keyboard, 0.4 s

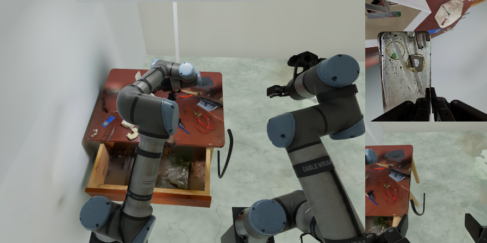R 353 629 535, 1 87 50, 100 2 -5, 88. L -241 908 832, -98 18 -6, -2 -43 -90, 5. Camera 1068, -2 83 56, 100 2 0

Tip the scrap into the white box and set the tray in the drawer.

L> d7 j3 x5
